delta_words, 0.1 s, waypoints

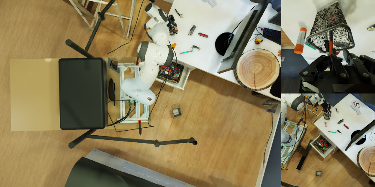R 238 1853 544, 63 75 -19, 28 0 96, 26. Camera 1982, -2 100 0, 100 2 0

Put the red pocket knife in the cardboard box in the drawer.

R right 48 up 45 near 8 tipaway 2 tipleft 8 close 1
